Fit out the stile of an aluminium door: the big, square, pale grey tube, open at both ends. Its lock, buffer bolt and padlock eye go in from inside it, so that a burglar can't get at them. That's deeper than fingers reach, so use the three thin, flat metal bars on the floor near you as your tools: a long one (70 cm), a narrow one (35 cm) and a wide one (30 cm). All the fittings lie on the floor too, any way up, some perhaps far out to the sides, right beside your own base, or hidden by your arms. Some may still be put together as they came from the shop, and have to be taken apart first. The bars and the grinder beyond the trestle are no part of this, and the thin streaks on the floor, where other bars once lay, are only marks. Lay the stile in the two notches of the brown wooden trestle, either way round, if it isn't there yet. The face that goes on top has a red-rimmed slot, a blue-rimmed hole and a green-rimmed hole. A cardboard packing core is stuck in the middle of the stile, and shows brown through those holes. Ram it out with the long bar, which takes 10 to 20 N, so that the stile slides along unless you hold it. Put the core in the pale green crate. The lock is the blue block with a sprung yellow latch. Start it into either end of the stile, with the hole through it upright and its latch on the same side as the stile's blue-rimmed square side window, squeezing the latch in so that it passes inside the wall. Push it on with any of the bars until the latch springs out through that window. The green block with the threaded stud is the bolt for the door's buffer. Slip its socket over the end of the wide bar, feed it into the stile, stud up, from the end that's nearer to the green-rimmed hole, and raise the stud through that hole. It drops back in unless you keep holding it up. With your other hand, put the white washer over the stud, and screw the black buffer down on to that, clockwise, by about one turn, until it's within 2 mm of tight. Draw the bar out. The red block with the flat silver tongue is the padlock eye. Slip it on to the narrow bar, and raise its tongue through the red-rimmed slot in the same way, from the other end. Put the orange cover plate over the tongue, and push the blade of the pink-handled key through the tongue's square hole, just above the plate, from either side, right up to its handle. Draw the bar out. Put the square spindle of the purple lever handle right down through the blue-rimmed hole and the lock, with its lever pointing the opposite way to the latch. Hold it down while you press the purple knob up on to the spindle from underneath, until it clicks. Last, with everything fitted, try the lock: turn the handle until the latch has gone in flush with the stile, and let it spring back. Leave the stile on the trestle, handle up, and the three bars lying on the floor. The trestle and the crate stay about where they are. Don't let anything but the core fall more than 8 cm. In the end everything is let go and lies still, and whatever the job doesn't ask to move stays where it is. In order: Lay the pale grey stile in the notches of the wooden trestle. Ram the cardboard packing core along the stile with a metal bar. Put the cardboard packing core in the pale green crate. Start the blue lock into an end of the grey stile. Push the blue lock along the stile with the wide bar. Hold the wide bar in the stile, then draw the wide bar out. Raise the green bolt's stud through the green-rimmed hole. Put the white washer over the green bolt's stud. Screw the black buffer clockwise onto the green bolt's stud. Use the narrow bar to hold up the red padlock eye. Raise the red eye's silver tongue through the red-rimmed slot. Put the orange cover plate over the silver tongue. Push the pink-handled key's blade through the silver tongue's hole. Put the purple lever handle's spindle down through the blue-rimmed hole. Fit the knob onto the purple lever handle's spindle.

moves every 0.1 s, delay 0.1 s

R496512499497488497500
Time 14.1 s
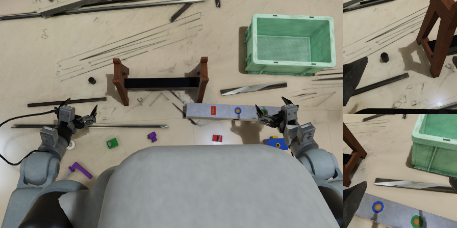C581 R590744306477559577596498529102e617650172 L421741305520558579597501475102e410658164

R492524497494477494500
R495529498493473492500
R494530497493473492500
R495529498494473492500
R494529498494473492500
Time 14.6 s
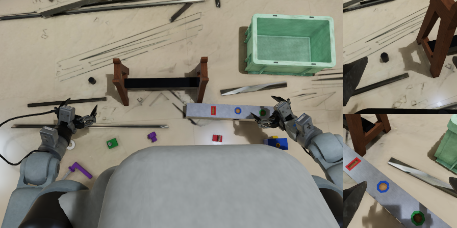C581 R586754305458569559578494562102e630648188 L421741305520558579597501475102e410658164

R494530499493473492500
R494529500493474493500
R495526501494475493500
R495525502495476493500
R495521503496480495500
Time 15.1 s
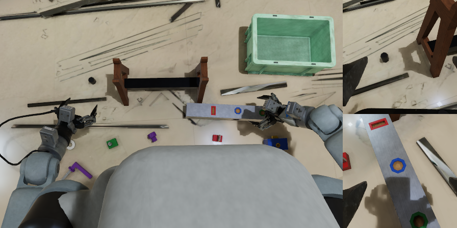C581 R581770302447582523533496594102e636655212 L421741305520558579597501475102e410658164

R494518503496483496500
R496514502497487496500
R496511503498489497500
R497508500498493498500
R498505501499496499500
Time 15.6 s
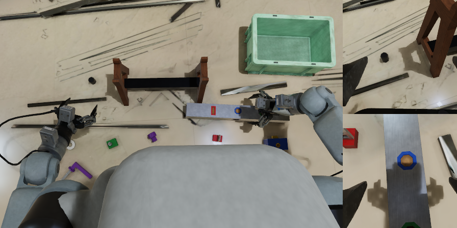C581 R579778301450586504508499600102e632664223 L421741305520558579597501475102e410658164

R499503500
hold
hold
hold
R493512500499500500481
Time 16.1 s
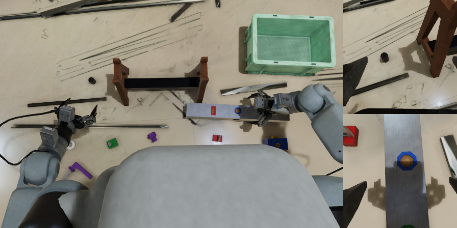C581 R579779302450587502504500600102e631666225 L421741305520558579597501475102e410658164

R487521500499500500481
R485522498499501501487
R492515500
R494512501
R494511502
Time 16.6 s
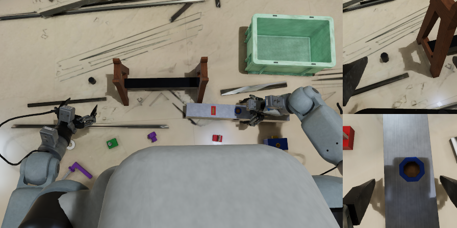C581 R574787301450587501505501600084e627671226 L421741305520558579597501475102e410658164

R493510501
R496509501
R496507501
R497507501
R496507501
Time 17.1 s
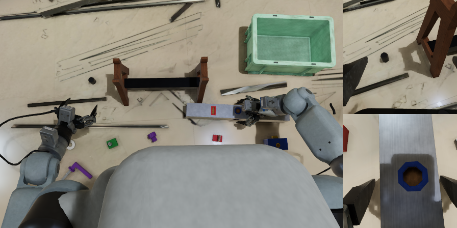C581 R571791301450587501505501600084e624674227 L421741305520558579597501475102e410658164

R496507501
R497505500
R499502501501500500460
R500500501501500500460
R500500500500500500460
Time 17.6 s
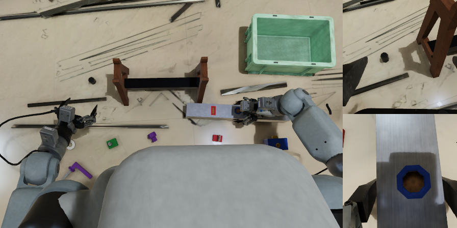C581 R570794302450586502505501600066e623676228 L421741305520558579597501475102e410658164

R500500500500500500460
R500500500500500500460
R500500499500500500460
hold
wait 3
R500485500 L497506497497505504468
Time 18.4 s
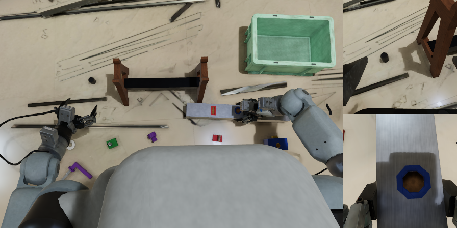C581 R570794302450586502505501600059e623675228 L421741305520558579597501475102e409658165

R500470500 L495513495495511507468
R499469504 L494511495495509506476
R490467510500500502490 L493511495495508506493
R484465506497501502490 L495512495495510507500
R482463507497500502490 L493513495495510507500
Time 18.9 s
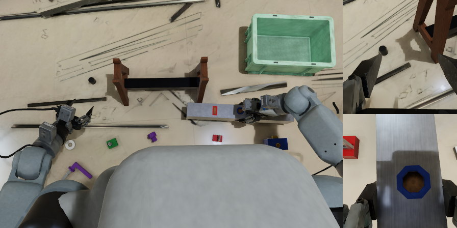C581 R569784299451587499506505600059e627671226 L420746303526566571591507460070e401654169

R480463510497500502490 L494512495495509507500
R477465509495501503490 L494512495496509507500
R474463510495501503490 L495511495496509506500
R482473509498501502490 L496508497497506504500
R480473509498500503490 L496508498497506504500
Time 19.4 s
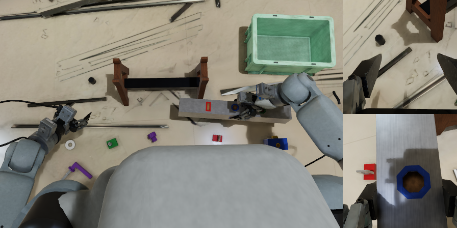C581 R561770299449586490507515599059e629669229 L418751301529574561583513446070e392651176

R479469507495500503490 L496511496495508506500
R473463510496499504490 L494511496495509507500
R479473509498499504490 L497507498497506504500
R481474507498498504490e504494515 L496508497497506504500
R480470506497498504490e505492519 L495510495496509506500
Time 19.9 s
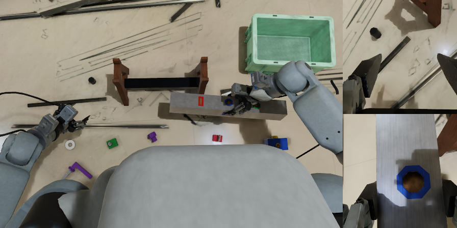C581 R552758301446583484506523597059e628670233 L416755299529580552574515435070e386648182

R478463508498497504490 L494511496495510507500
R484473507499497503490 L496508497496506504500
R482474508499496504490 L496508497497506504500
R478469508498495505490e502492524 L495510495496508506500
R476464512499495506490e504488529 L494511496495509507500
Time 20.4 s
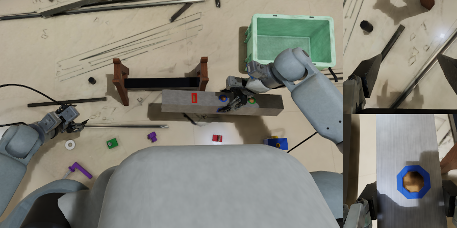C581 R543745302443579476500529596059e628668242 L414761296528587541562516423070e380645190

R487475510500496503490 L496507498497506504500
R486476509501495503490 L496507498497506504500
R479472510500493504490 L495510495496508506500
R473466514501493505490e497490533 L494511497496509507500
R482475512501496503490e503484526 L496508497497506504500
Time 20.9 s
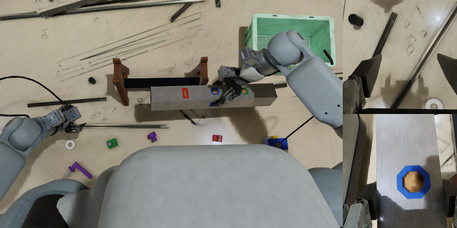C581 R533733306441574469489530595059e627666253 L412765294524592531549516414070e376643199

R485479513503495502490 L496507498497506504500
R479479516504493502490 L495510496495509506500
R471473519505492503490e489492534 L494510497495510507500
R479479513503495503490e496485527 L495507499497506505500
R481485515505496501490 L496507498497505504500
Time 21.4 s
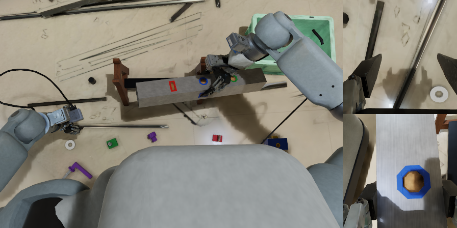C581 R523723311442574467478526594059e623662266 L410770292519596521535513407070e374644206

R475489519506497499490 L495510496496508506500
R466484523508497500490 L494510497496509507500
R476486516505498501490e494486523 L496506499497506504500
R478493516505501499490e496484521 L496507499497506504500
R476499520507503496490 L495510497496508505500
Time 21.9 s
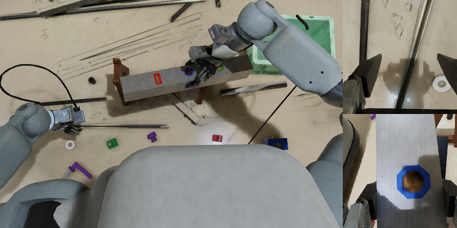C581 R511720319444578472475517595059e618659276 L407774290512599512521509403070e374647211

R468497522508504497490 L497511496496509506500
R474493512506501500490 L498507498497506504500
R476497513505504499490 L499506499498504503500
R475502517505508497490e487500514 L497506499498504503500
R471501515505507498490e485500515 L499506498497504503500
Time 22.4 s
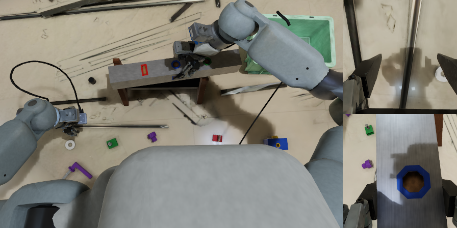C581 R500723328447584485486508599059e612659283 L405778288505600505509504400070e375650215

R476499509504504498490 L498505499498504503500
R485495506503502500490 L500503500
R493499507503501499490 L500502499499501500500
R492502507502502499490 L499502500499502501500
R491503506502502499490e496481515 L499502500
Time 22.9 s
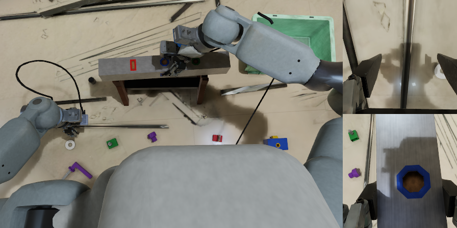C581 R493725331448585493493504600059e609654289 L405780287502600502504501400070e376652217

R492500507 L501502500499501500500
R493499507502501500490 L500502500499501501500
R492498507 L500502501
R491498505501501500490e495489510 L500502499500501500500
R491498506501502500490e495487510 L500501499499501501500
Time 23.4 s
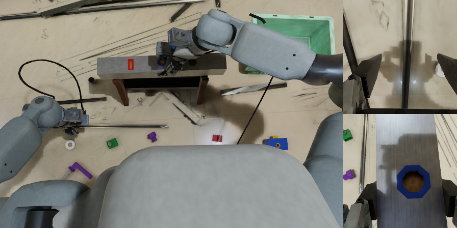C581 R490730332450587496497503600059e607649293 L404781287501600500502500400070e376654218

R493497506 L499501499
R495495505
R496493504
R495492504
R495492504
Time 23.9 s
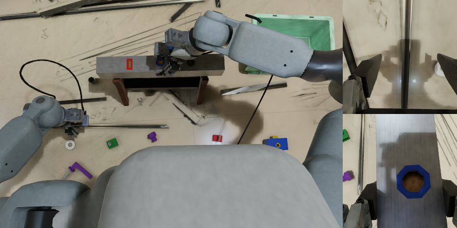C581 R489731333451587497498502600059e606647295 L404781287500600499501499400070e376654218

R495492504
R495492503
R495492503
R496494503
R496494503
R496494503
R496494503
R496494502
R497495502
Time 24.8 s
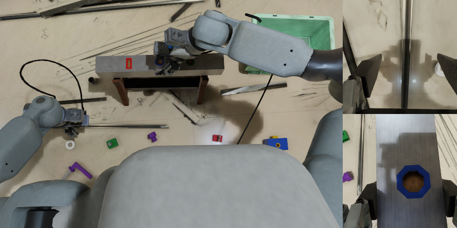C581 R489730333451587497498502600059e606647295 L404781287500600499501499400070e376654218

R499497501
R499497501
R499498500
R499498500
R499498500
R499498500
R499498500
R499498500
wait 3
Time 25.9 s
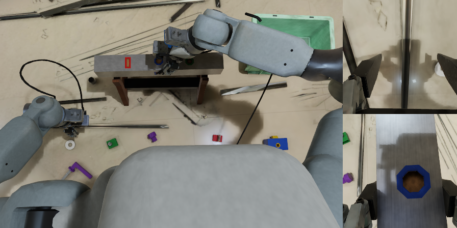C581 R488729333450587497498502600059e606647296 L404781287500600499501499400070e376654218

hold
R500506502 L500515501500501500469
R499511503501501500490 L500529501501502499469
R500514502 L501529499500501499478
R500514498e498493505 L498524498499500500494
R500513498e498489507 L499520501
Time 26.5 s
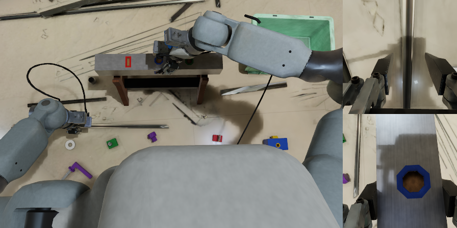C581 R487732335449586499499501600059e605648295 L404790287500600500499500400041e380661218

R502511500 L499518500
R502509501 L499515500
R500507499 L500512500
R500506499e498489506 L500507500
R500509498e497487507
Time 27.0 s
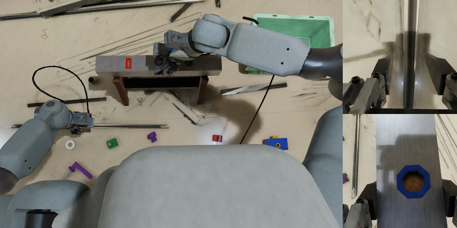C581 R487735335449586499499501600059e604645297 L404798287500600500499500400040e383666219

R502509500
R502510500
R502511500
R501511500e496492506
R502508500e497491506 L500500500500500500460
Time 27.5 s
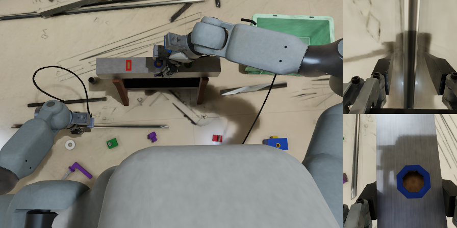C581 R487738334449586499498501600059e603643299 L404798287500600500499500400040e384666220

R503505500 L500500500500500500460
R503505500 L500500500500500500472
R503505500 L500500500500500500486
R503505500 L500500500500500500486
R503505500 L500500500500500500486
R503505500
R503505500
R503504500
R503504500
R503504500
R503504500
R503504500
R503504500
R503504500
R503504500
R503504500
R503504500
R503504500
R503504500 L498482500
R503504500 L497465501
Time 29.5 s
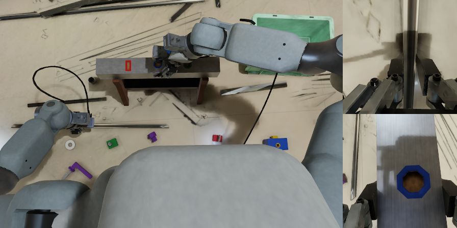C581 R487739334449586499498501600059e602641300 L404798287500600500499500400016e384666220

R503504500 L476461514501501502490
R503504500 L461467523501502503490
R503504500 L449469526501502504490
R503504500 L447470527501501503490
R503504500 L445470525500500503490
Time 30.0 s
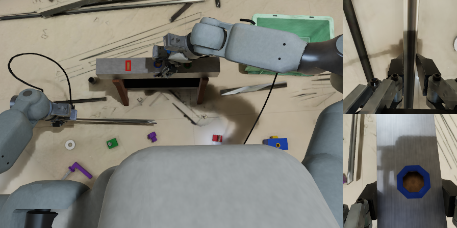C581 R487739334449586499498501600059e602641300 L389781294497600500496500400016e376654221

R503504500 L443470523501499503490
R503504500 L443469523
R503504500 L443469521
R503504500 L445468523501499502490
R503504500 L445467524501498502490
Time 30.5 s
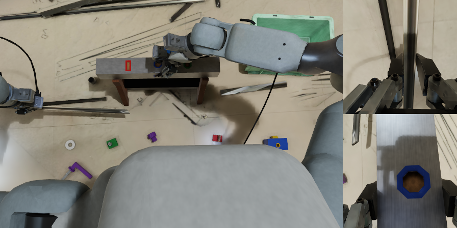C581 R487739334449586499498501600059e602641300 L362767304495600500496500400016e373647226

R503504500 L449465527
R503504500 L450463530501497500490
R503504500 L462463535501497499490
R503504500 L469464537501497498490
R503504500 L483468538502497497490
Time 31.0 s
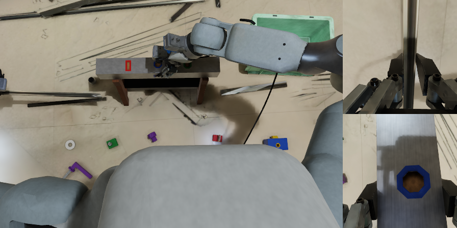C581 R487739334449586499498501600059e602641300 L339749316495600499497499400016e374648236

R503504500 L490473534501497497490
R503504500 L497479528500498497490
R503504500 L499483523500498497490e505490527
R503504500 L498488515e500487517
R503504500 L496492507
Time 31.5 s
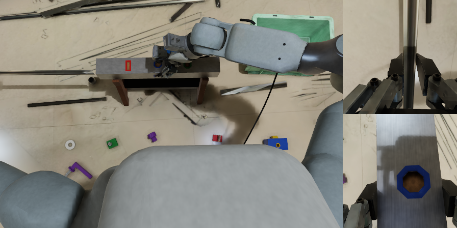C581 R487739334449586499498501600059e602641300 L336739330500600500500500400016e378649252

R503504500 L497496502
R503504500
R503504500
R503504500
R503504500
R503504500
R503504500
R503504500
R503504500
R503504500
R503504500
R503504500
R503504500
R503504500 L515500500
R503504500 L530500499
